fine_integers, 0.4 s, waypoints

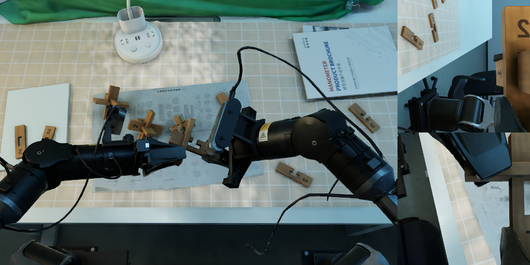R 197 -21 246, 13 66 -74, 97 -25 -6, 24. L 184 44 257, 19 -94 -28, -3 -29 96, 25. Camera -21 -4 855, 38 1 -92, 2 -100 0
19718,-2055,24606,-20384,-15440,-7296,2449,18400,4365,25731,18599,1026,1943,2451

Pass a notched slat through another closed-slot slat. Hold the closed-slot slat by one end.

20108,-926,25228,-20741,-14799,-7509,0,18288,4317,25739,18610,971,1964,0
